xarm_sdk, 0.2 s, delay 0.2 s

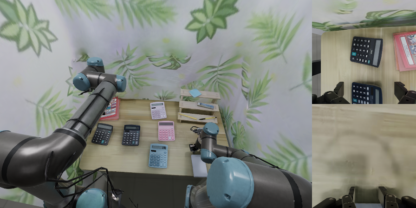R 335 -239 14, 1 0 -100, 6 -100 0, 45. L 482 361 244, -22 0 -98, 98 0 -22, 88. Camera -65 48 986, 63 0 -77, 3 -100 2
right.set_servo_cartesian([335.0, -238.6, 14.2, 179.8, -0.6, 3.5])
right.set_gripper_position(435)
left.set_servo_cartesian([481.8, 360.6, 243.8, -167.4, -0.2, 89.7])
left.set_gripper_position(850)

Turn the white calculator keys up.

right.set_servo_cartesian([319.7, -239.1, 13.7, 179.8, -0.5, 3.4])
right.set_gripper_position(427)
left.set_servo_cartesian([481.9, 360.5, 243.8, -167.4, -0.2, 89.7])
left.set_gripper_position(847)
